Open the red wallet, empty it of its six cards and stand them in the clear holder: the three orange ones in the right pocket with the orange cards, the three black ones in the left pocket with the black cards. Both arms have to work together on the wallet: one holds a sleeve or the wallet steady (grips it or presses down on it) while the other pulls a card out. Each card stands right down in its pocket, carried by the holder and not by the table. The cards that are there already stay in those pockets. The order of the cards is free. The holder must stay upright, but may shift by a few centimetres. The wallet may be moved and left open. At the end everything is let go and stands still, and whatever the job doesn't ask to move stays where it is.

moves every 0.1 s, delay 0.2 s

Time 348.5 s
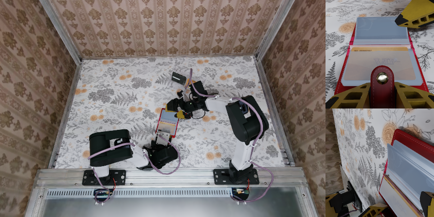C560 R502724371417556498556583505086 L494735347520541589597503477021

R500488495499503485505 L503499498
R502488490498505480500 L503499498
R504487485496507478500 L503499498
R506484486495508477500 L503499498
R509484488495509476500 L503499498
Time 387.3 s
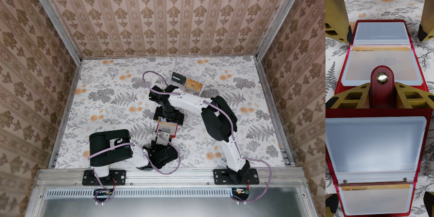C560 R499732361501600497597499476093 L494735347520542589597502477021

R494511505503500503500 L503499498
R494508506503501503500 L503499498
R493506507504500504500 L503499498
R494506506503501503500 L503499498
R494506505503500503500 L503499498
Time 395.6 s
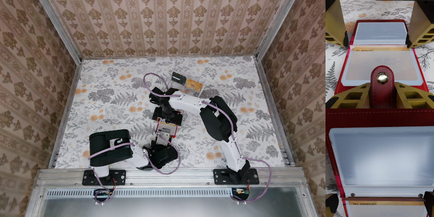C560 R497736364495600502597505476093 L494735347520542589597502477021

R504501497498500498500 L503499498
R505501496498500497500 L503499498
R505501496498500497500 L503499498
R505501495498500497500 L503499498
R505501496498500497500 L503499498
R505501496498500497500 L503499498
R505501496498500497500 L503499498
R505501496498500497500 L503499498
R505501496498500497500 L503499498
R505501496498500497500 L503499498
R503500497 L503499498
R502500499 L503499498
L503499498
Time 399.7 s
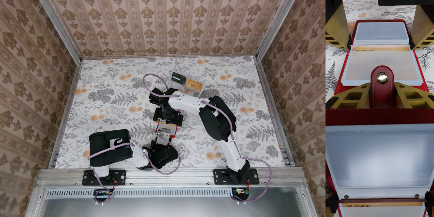C560 R498737363498600500597502476093 L494735347520542589597502477021

R500502498 L503499498
R501502498 L503499498
R500502498 L503499498
R501502498 L503499498
R501502498 L503499498
R501502498 L503499498
R500502498 L503499498
R500502498 L503499498
R501502498 L503499498
R501502498 L503499498
R501502498 L503499498
R500502498 L503499498
R501502498 L503499498
R501502498 L503499498
R500502498 L503499498
R501502498 L503499498
R501502498 L503499498
R500502498 L503499498
R501503498 L503499498
R501503498 L503499498
R501503497 L503499498
R501504497 L503499498
R501504497 L503499498
R502504497 L503499498
R502504496 L503499498
R502504496 L503499498
R502504496 L503499498
R502504496 L503499498
R502504496 L503499498
R502503497 L503499498
R502504496 L503499498
R502503496 L503499498
R502503496 L503499498
R502504496 L503499498
R502504497 L503499498
R501502497 L503499498
R501500498 L503499498
R500498499 L503499498
R499497500 L503499498
R499496500 L503499498
R499496500 L503499498
R499496499 L503499498
R499496498 L503499498
R499495498 L503499498
R499495498 L503499498
R499495498 L503499498
R499495498 L503499498
R499495498 L503499498
R499495498 L503499498
R499495498 L503499498
R499496498 L503499498
R499496499 L503499498
R500497501 L503499498
R500497501 L503499498
R499497502 L503499498
R499498502 L503499498
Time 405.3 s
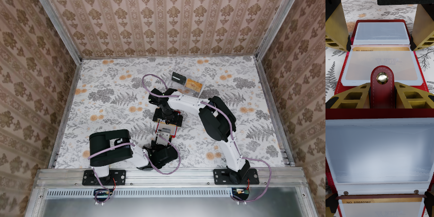C560 R498736362499600500597501476093 L494735347520542589597502477021

R499497502 L503499498
R499498502 L503499498
R499498502 L503499498
R499498502 L503499498
R499498502 L503499498
R499499502 L503499498
R499499502 L503499498
R500500501 L503499498
R500501501 L503499498
R500502501 L503499498
R500503501 L503499498
R500504500 L503499498
R500504500 L503499498
R500504500 L503499498
R500504500 L503499498
R500504500 L503499498
R500504500 L503499498
R500504500 L503499498
R501503500 L503499498
R501502499 L503499498
R501502499 L503499498
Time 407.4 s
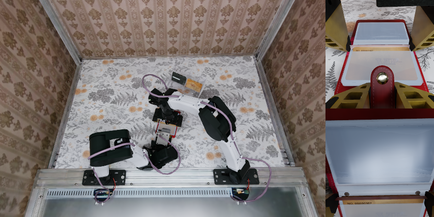C560 R497736362498600500597502476093 L494735347520542589597502477021

R501502499 L503499498
R501502499 L503499498
R501502500 L503499498
R501502499 L503499498
R501502499 L503499498
R501502500 L503499498
R501502499 L503499498
R501496500 L503499498
R500490500 L503499498
R500484500 L503499498
R500478500 L503499498
R503476498501498508495 L503499498
R506476496502495515495 L503499498
R509474494503493522490 L503499498
R505469498505491527490 L503499498
R499468505508491530490 L503499498
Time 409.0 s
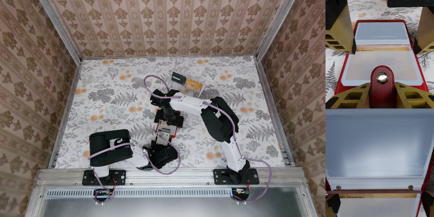C560 R500736359496600498597504477087 L494735347520542589597502477021

R495470505509490531490 L503499498
R493471504509489532490 L503499498
R493470504509488532490 L503499498
R493472504510488533491 L503499498
R493475504511488533494 L503499498
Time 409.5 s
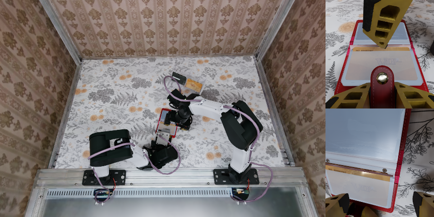C560 R507732356470595498594530482068 L494735347520542589597502477021

R493478503511488533500 L503499498
R492478504512488533500 L503499498
R492476504513488534500 L503499498
R493474504515487535500 L503499498
R494475503515487534500 L503499498
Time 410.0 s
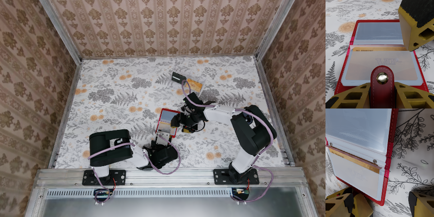C560 R510733353443582497582556488060 L494735347520542589597502477021

R496477502514487532500 L503499498
R495479502513489525500 L503499498
R492485502511492517500 L503499498
R490490503509494511500 L503499498
R490493505508495508500 L503499498
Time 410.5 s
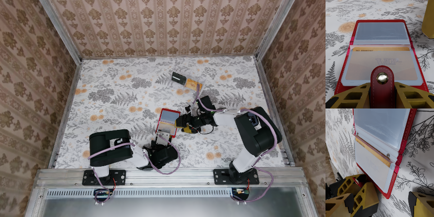C560 R511730353421561497561579498060 L494735347520542589597502477021

R491495504506496507500 L503499498
R493495502505496506500 L503499498
R494496501504496504500 L503499498
R495497500504497503500 L503499498
R495498500504497503500 L503499498
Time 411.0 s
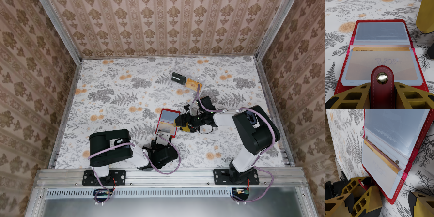C560 R510730354417556498556583503060 L494735347520542589597502477021

R495499501504497503500 L503499498
R495500501503497503500 L503499498
R496500500503498502500 L503499498
R496501500503498502500 L503499498
R497501500503498501500 L503499498
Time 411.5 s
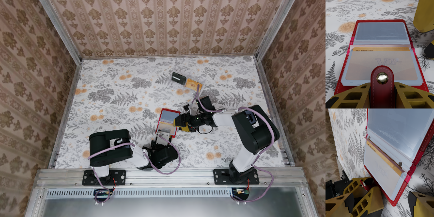C560 R509730354416555498555584504060 L494735347520542589597502477021

R497501500503498501500 L503499498
R498502499502498501500 L503499498
R498502499502498501500 L503499498
R498502499502498500500 L503499498
R499502500 L503499498
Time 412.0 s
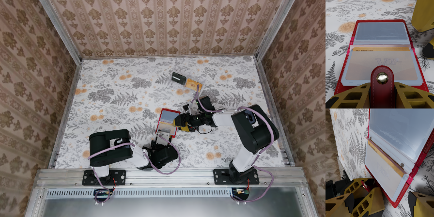C560 R508729354416554498554584504060 L494735347520542589597502477021

R499502499 L503499498
R499502499 L503499498
R499502499 L503499498
R499502499 L503499498
R499502499 L503499498
R499502500 L503499498
R499502500 L503499498
R498502500 L503499498
R498503500 L503499498
R497503501 L503499498
R497504501 L503499498
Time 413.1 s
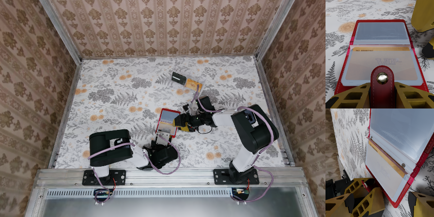C560 R508729354416554498554584505060 L494735347520542589597502477021

R497504502 L503499498
R496504503 L503499498
R496504503 L503499498
R496504503 L503499498
R496504503 L503499498
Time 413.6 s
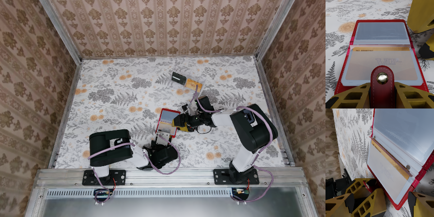C560 R507729354415553497552585507059 L494735347520542589597502477021

R496504504 L503499498
R497504504 L503499498
R499504504 L503499498
R500504504 L503499498
R500504503 L503499498
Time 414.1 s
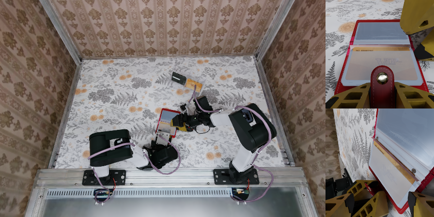C560 R505729354415553496552585508059 L494735347520542589597502477021

R500504503 L503499498
R500504503 L503499498
R500504503 L503499498
R500504503 L503499498
R500504503 L503499498
R500504503 L503499498
R500504503 L503499498
R500504503 L503499498
R500504504 L503499498
R500505504 L503499498
R501505504500502498500 L503499498
R501506504500503498500 L503499498
R502506504500503497500 L503499498
R502507504500503497500 L503499498
R503507504500503497500 L503499498
R503507504500503497500 L503499498
R503507504500503497500 L503499498
